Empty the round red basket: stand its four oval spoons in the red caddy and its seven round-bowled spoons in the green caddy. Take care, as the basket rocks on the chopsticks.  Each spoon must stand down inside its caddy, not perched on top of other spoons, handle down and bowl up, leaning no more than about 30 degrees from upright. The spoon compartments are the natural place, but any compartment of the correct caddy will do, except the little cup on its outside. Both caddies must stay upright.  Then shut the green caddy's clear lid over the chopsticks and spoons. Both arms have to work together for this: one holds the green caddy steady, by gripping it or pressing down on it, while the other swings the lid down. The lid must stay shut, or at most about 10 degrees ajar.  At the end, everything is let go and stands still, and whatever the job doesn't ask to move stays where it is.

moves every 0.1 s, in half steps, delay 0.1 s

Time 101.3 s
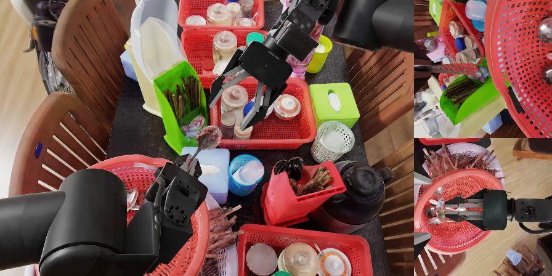C561 R509620327444564447418464544058e605573308 L494641317514563577418464544008e410589255

R500504498 L515492514
R500504498 L505496505
hold
hold
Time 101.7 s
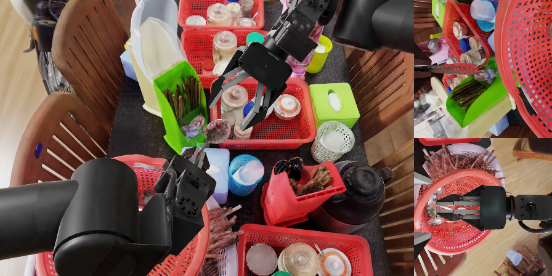C561 R509620327444564447417464544058e605573308 L497640319514562577419463545008e412588258

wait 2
R492512492502496502500
R481524484503492505500
R478528479503488505500
R480526481503488505500
R482518488501494504488
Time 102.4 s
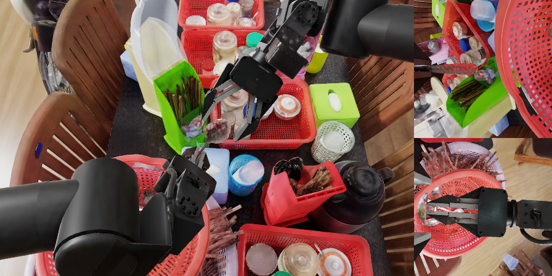C561 R506624324446564445416462539058e602575309 L497640319514562577419463545008e413588258

R488512491500498502488
R495504497500500500472
R498500500500500500478
R500500500500500500487
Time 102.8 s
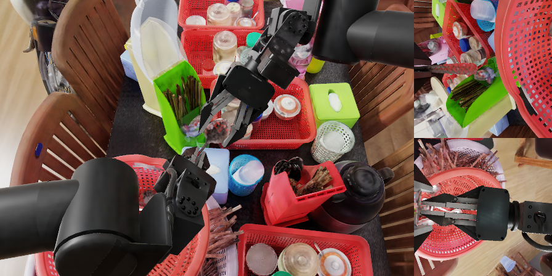C561 R503627321447563444415461536040e600577310 L497640319514562577419463545008e413588258

R500498500500500500489
R500498500500500500490
R500498500500500500490
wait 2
L500500500500500500521
L500500500500500500521
L500498500500500500516
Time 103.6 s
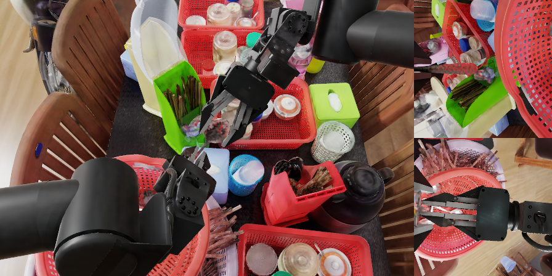C561 R503627321447563444415461536038e600576310 L497640319514562577419463545017e413588258

hold
R508482508 L488494491496500501500
R517464516 L476490480491500502500
R541446538497494505490 L442494475481498504500
